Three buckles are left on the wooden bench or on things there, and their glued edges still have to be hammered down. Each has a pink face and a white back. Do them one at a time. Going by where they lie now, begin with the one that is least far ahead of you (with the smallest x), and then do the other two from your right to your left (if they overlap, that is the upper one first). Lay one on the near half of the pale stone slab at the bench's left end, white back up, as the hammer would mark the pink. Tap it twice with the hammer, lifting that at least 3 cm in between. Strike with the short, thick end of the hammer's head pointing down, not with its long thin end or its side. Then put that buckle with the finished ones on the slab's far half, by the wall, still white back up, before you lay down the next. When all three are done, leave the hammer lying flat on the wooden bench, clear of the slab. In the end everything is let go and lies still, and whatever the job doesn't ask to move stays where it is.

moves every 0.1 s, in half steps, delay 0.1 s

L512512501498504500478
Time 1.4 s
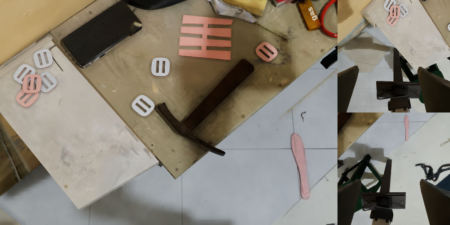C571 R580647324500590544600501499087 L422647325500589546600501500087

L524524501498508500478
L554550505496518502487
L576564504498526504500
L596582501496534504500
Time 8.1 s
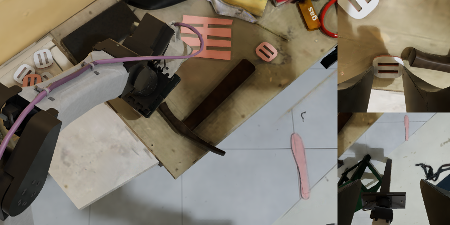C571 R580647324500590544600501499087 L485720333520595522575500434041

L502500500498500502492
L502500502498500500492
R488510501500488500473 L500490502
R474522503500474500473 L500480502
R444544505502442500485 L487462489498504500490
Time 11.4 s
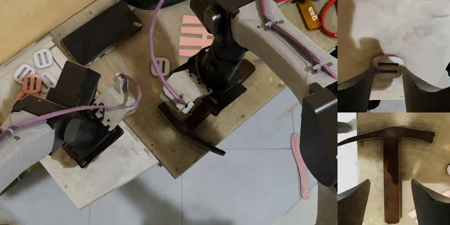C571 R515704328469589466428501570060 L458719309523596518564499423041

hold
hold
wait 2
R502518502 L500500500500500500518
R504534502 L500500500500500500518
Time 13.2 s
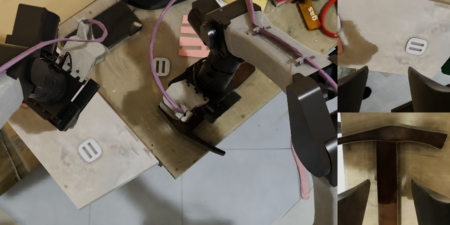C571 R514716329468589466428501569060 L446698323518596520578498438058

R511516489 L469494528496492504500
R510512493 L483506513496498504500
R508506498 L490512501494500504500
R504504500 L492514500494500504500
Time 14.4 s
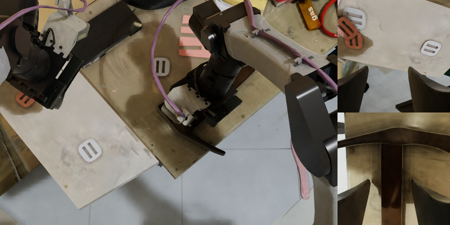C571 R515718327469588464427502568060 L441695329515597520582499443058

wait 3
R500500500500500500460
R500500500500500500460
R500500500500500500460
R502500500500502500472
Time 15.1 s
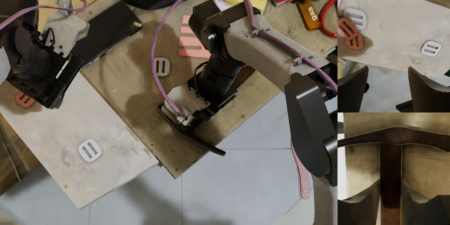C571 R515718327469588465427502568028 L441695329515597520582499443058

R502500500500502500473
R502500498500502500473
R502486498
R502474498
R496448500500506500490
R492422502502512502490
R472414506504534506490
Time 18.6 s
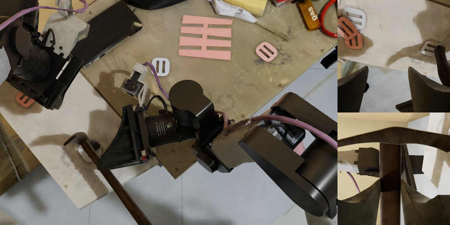C571 R465698296403514482511598516028 L441696328515597520582499443058

R492476506506500506490
R492480508506502506490
R494482506506502504490
R496486504
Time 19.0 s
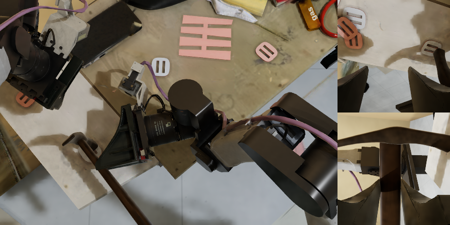C571 R465696296403512481509598516028 L441696328515597520582499443058

R496488504
R498496504
R500502504
R500504502
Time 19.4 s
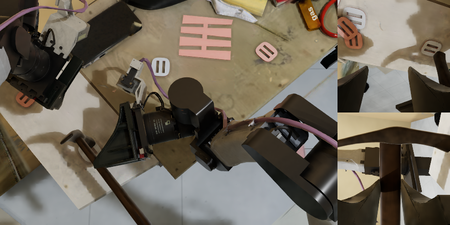C571 R464694296402511481507598518028 L441696328515597520582499443058

R500504502
hold
hold
hold
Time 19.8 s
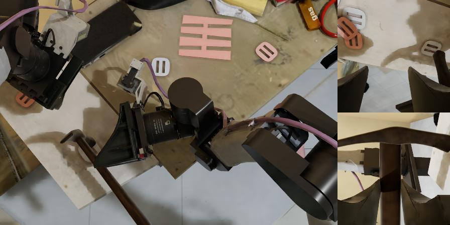C571 R464694296402511482508598518028 L441696328515597520582499443058

hold
hold
R498486496
R494470494
R490456493
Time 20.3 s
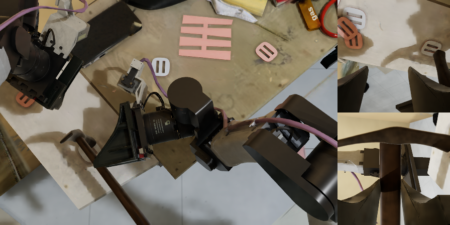C571 R464694296402512482509598517028 L441696328515597520582499443058

R488448495
R490500501
R492554504
R496610504
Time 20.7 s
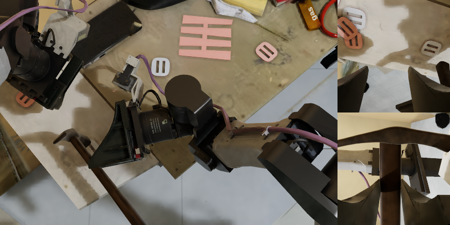C571 R463687295402509481505598521028 L441696328515597520582499443058

R500660500489500491490
R504630496485500487490
R508580494487500489490
R506490496494500494490
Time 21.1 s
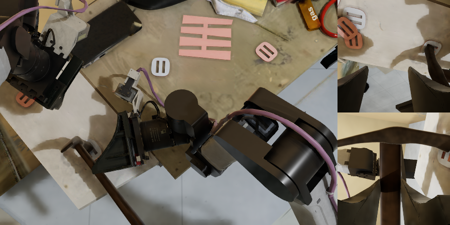C571 R462703295402509481505598521028 L441696328515597520582499443058

R504444496494500494490
R504404498494500496490
R502378498
R500414500
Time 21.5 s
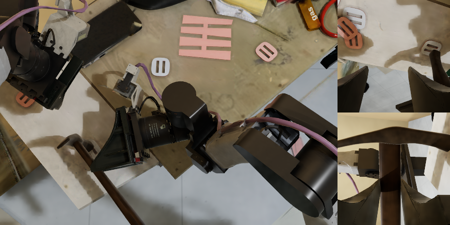C571 R463692295403513481510598518028 L441696328515597520582499443058

R498456502
R498536502
R500590500494500496490
R502634500492500494490
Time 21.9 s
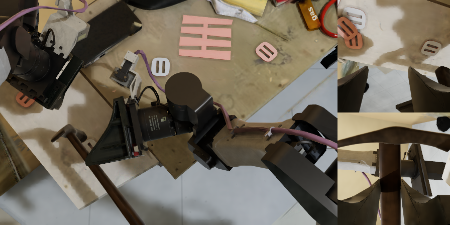C571 R462686296402506482501597525028 L441696328515597520582499443058

R506670494483500485490
R511634489483500483490
R513584489485500487490
R511498489492500492490
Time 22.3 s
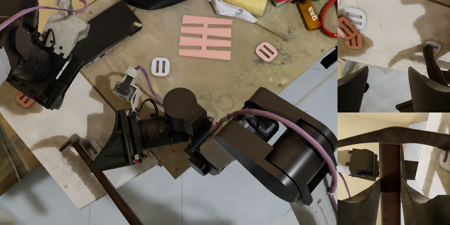C571 R461703296402509481505597522028 L441696328515597520582499443058

R510446491492500494490
R510438493496500496490
R508442498504500502490
R511476517518504491490
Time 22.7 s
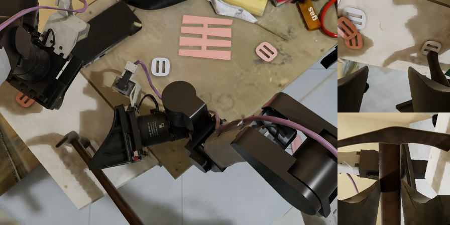C571 R462693296402510481506598521028 L441696328515597520582499443058

R514500537529506482490
R522502565561504483490
R527494591585502485490
R545492596599492483490
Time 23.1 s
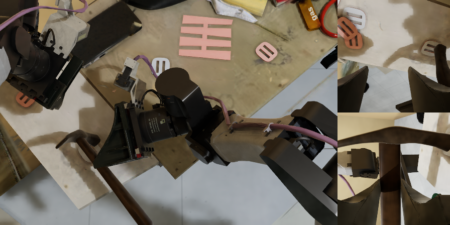C571 R466697300406530485524591532028 L441696328515597520582499443058

R559494587603482478490
R574490572603468476490 L509504487502504498508
R582482564601460474490 L519510475504508498508
R582490566597448475490 L539520442508520494505
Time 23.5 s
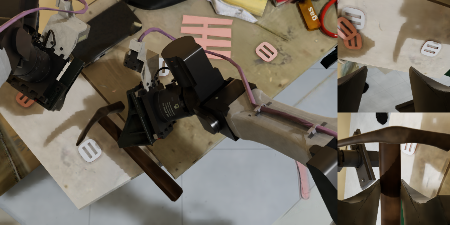C571 R479697309416554492536565567028 L441698327515597518582498443066

R576500572591440475490 L560520419515528489500
R569526584583430473490 L573524402517534485500
R563546589575424472490 L575526400517536485500
R559564587563416473490 L558522423513530487500
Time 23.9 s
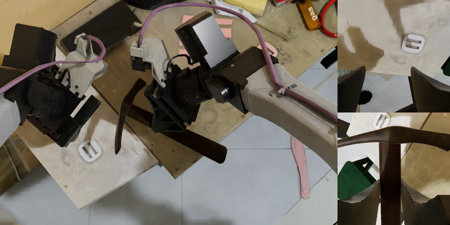C571 R491696317428569493523533592028 L449703314523595523574499432066

R564578579553412471490 L543514444509522489500
R566572569543408478490 L525504473506512494500
R564564565537404482490 L515500487504506496500
R553562553528412490490 L510496497
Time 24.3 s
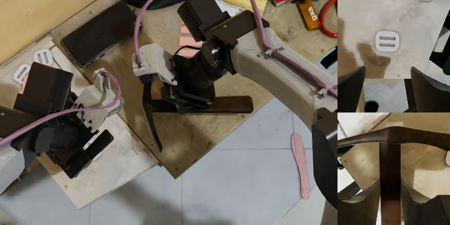C571 R502704327446583483487511598028 L455706305529593524565499424066

R542570542522420495490 L508496498
R525574525512444499490 L508494498
R515578509504464500490 L508494498
R508564502496482500490 L506496500
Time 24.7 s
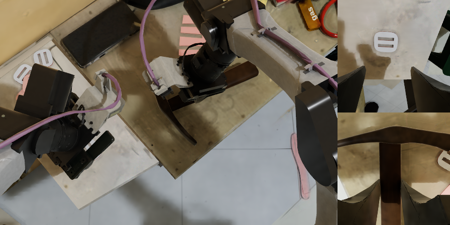C571 R508711333457587477454500589028 L456706305530592524565499424066

R508556494492490498490
R511550485488496499490
R511546485488498499490
R513546481486498497490
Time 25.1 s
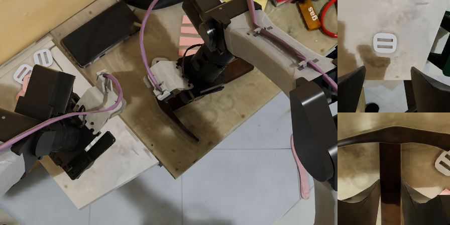C571 R507713335457588479449496586028 L456706305531592525565499424066

R515546479484500497490
R515546479484500497490
R513540479486500497490
R505524486490500499490
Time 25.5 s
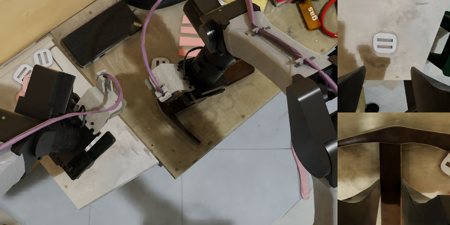C571 R509718334459588474448501586028 L456706305531592525565499424066

R500506492
R498506494
R498506494
R498506494
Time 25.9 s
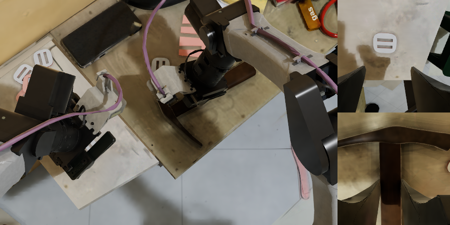C571 R509718334459587474448501586028 L456706305531592525565499424066

R498506494
R498506494
R498504496
R500504496
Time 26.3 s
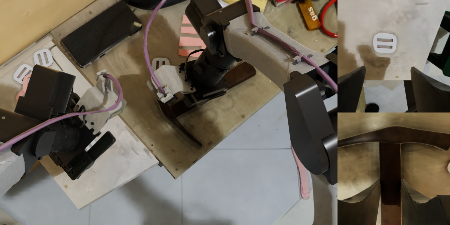C571 R509718333458587474449501586028 L456706305531592525565499424066

R500504498
R500504498
R502504498
R502504498
R502504498
R502504498
R502504500
R502504498
R500504500
R502504500 L502518504500502500500
L504538508500504500500
L504554506496506502500
L504564504494506504500
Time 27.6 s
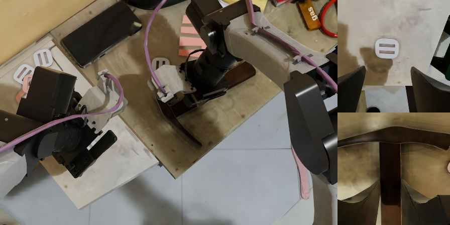C571 R509718333458587474449501586028 L457710307532591527564500423066

L504556506494506502500
L502548506494506502500
L502536504496504502500
L500530504
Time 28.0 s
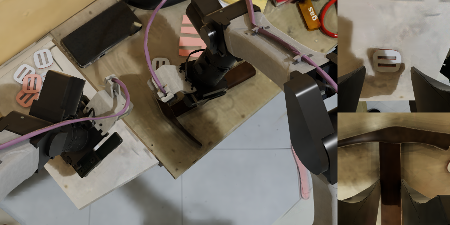C571 R509718333458587474449501586028 L459717308532591525563500422066

L500524500
R502504500 L500520500
R502504500 L498514498
R502504500 L498510498
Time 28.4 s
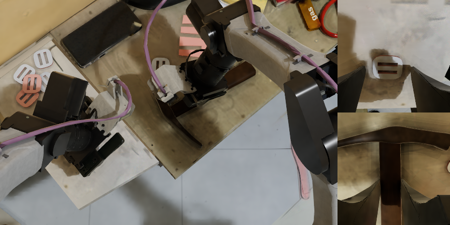C571 R509718333458587474449501586028 L459720309532591525563500422066

R502504500 L498508498
R502504500 L498508498
R502504500 L498508498
R502504500 L498508498
R502504500 L498506498
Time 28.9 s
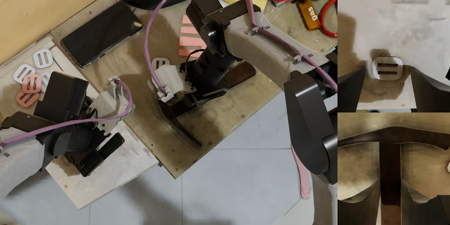C571 R509718333458587474449501586028 L459720309532591525563500422066

R502504500 L498506498
R502504500 L498506498
R502504500 L498506498
R502504500 L498506498
R502504500 L498506498
R502504500 L498506498
R502504500 L498504498
R502504500 L500500500
L500500500496500502466
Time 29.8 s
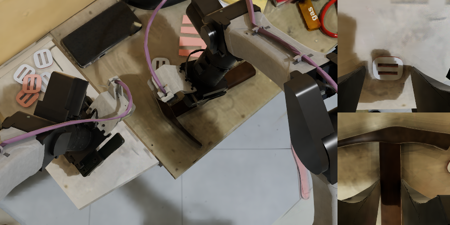C571 R509718333457587474449501586028 L459720309532591525562500422066

R502504500 L500500502498500502466
R502504500 L500496500498500500480
R502504500 L500496502498500500492
R502504500 L500496502498500500492
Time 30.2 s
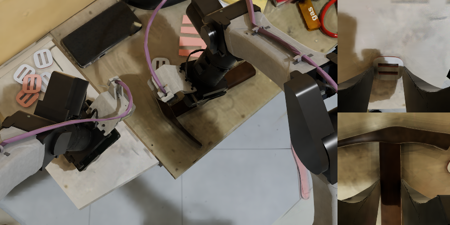C571 R509718333457587474449501586028 L459720309531592525562500422041

R502504500 L500496502498500500492
R502504500500500498533 L500484502
R502504500500500498533 L500472502
R502502500500500498527 L496448530
R502498504 L493424562506498498490
R504480506 L482416615512498495490
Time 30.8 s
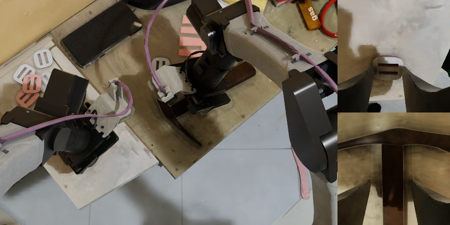C571 R509719332457586471449503586059 L457716309530594519562496422041

R504462506 L470426642512498495490
R501444510506500498500 L459464660510498497490
R497428516508500500500 L455492667510500497490
R500428530514506503500 L458520647508502498490
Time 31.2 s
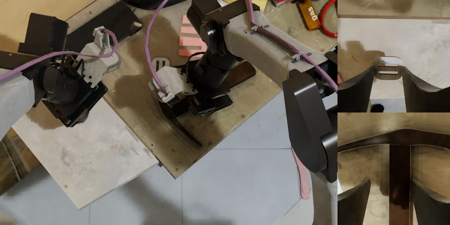C571 R510716330459585468449508586060 L451711332530593521565496424041

R506434534516512503500 L463532626508504498490
R541438550514544501500 L479530583510504497490
R570434568516574499500 L489524555510502499490
R602434579512600495500 L496508530508502500490
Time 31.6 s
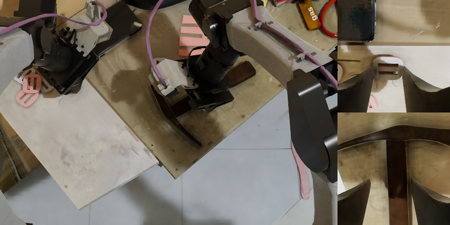C571 R514714336455586476462505592060 L447719346530593522565497424041

R616442572506612494500 L495500522506500500490
R616452566502616494500 L495494518506500498490
R618456562500620492500 L497492518506500498490
R620456564500622492500 L497492518
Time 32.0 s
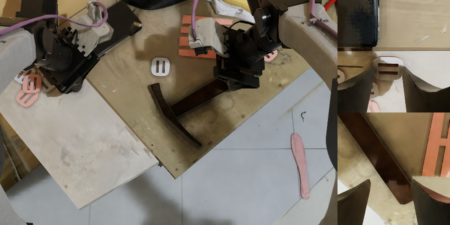C571 R530712347452587502510504599060 L447720347530593522564497423041

R622454565502626494500 L495492516
R599454553502604494500 L495492516
R578452536502582496500 L495492516
R543452524506552496500 L497492514
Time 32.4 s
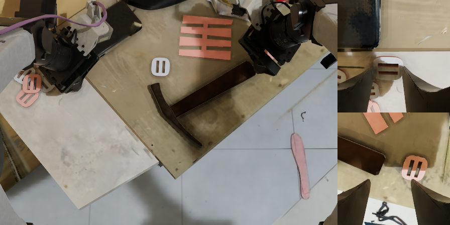C571 R547712356463590523561505579060 L447720347531592523564497423041

R523450521512530497500 L499492510
R515450519514518497500 L500494506
R513450517514512497500
R513450517514510497500
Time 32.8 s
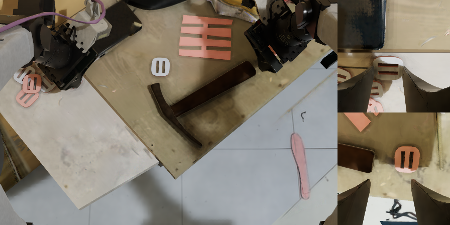C571 R549712356467591525571506570060 L447719348531592524564498423041

R511450517514508497500
R511452515514506499500
R507464514512504499500
R505478510506502500500
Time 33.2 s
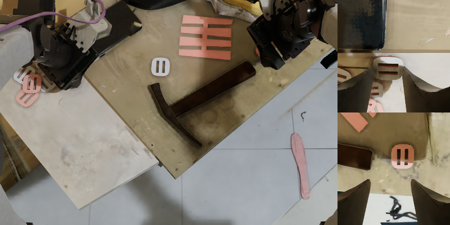C571 R551707358469590531574502568060 L447719349531592524564498423041

R500494506
R500498506
R500498504
hold
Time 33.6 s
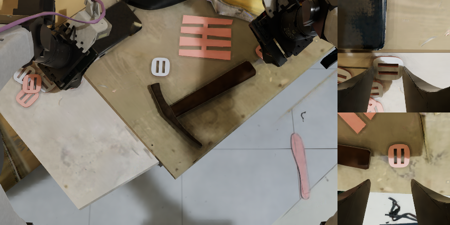C571 R551706358469589532574501567060 L447719349531592524564498423041

hold
hold
hold
R500504500
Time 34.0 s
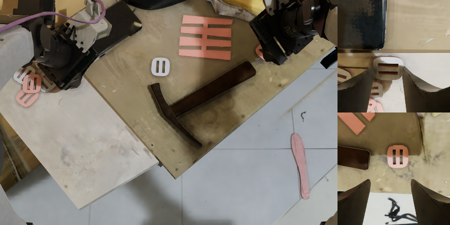C571 R551706359469589533574501567060 L447719349531592524564498423041

R498504500
R496522506 L500500500500500500516
R493540512498496500500 L500500500500500500516
R491556519 L500500500500500500512
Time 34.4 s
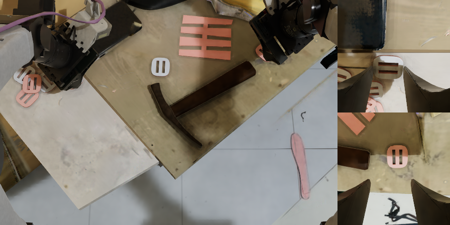C571 R551706360469589534574501567060 L447719349531592524564498423055

R491566519498494500500
R491560515 L500484500
R491554511498494500500 L500470500
R490550503496494500500 L498460498500498502500
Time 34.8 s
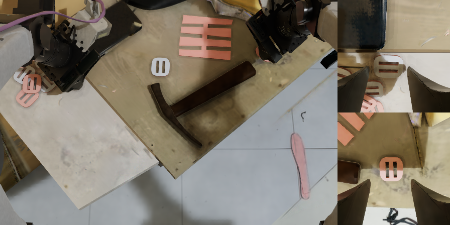C571 R551714364469589534574500567060 L447718349531592523564498423056

R492546498494496500500 L496456496502496502500
R492538498496496500500 L483442481494478508500
R492532498 L470430466489462517500
R492526496 L464438464489454521500
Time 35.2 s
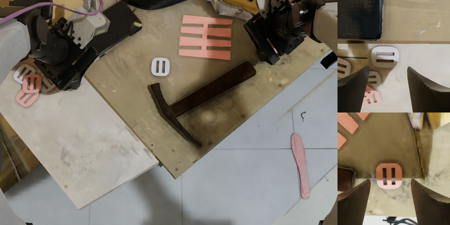C571 R550717365469589533574501567060 L445711345528594519569494427056

R492522494 L464452470491454521500
R492522492 L475472479493468516500
R494522492 L485484489497480512500
R494522492 L492488496500488508500
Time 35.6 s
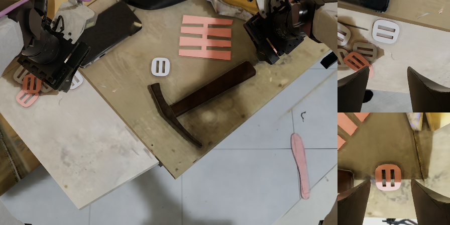C571 R550718365469589534574500567060 L442707341518597518579496439056

R495520490 L494490496500492506500
R497516490 L496490496502496506500
R497510490 L498490496502496506500
R498508492 L498490496
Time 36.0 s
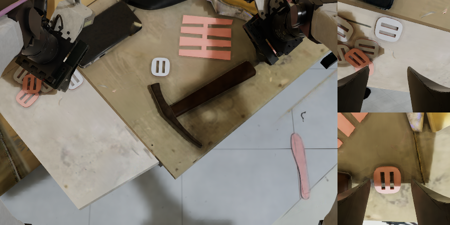C571 R550719365469589533574500568060 L441706341515597519582498442056

R497508490 L500494496
R497508490 L502500496
R497508490 L502502496
R497508490 L502502496
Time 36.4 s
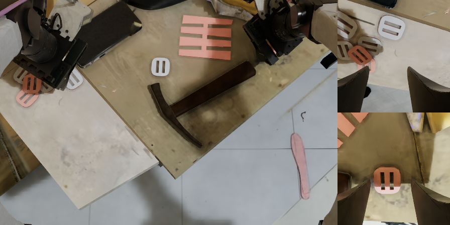C571 R550719365469589533573500568060 L440705342514597520582500443056

R497508490 L502502496
R497508490 L502502496
R498508492 L500502496
R498508492 L500504496
R497508490 L500504496
R498508492 L500504496
R497508490 L500504496
R498506496 L500504496
R500504500 L500504496
R500504500496498500468 L500504496
R500504500496500500468
R500504500496500500481
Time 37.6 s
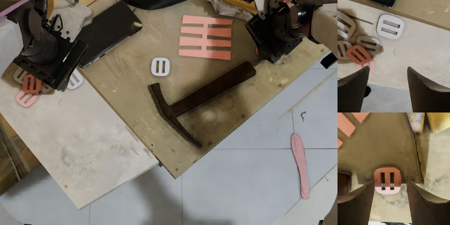C571 R550719365469589533573500569037 L441705341514597519582500443056

R500504500496500500491
R500502500496500500491
R500502500496500500491
R500490500 L519502513509500489507
R498478504 L535506522517500481507
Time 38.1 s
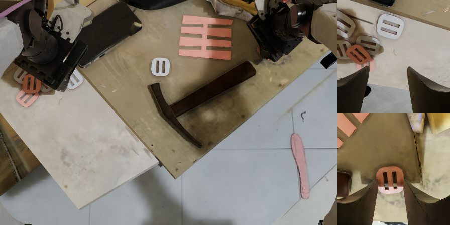C571 R550719365469589532572500569037 L441706342514597521582500443058

R486454501503510512490 L578502536536502458500
R474432501507518522490 L614498542547506439500
R445410487508536546490 L641476522550516423500
R420388472512550567490 L652462498547524415500
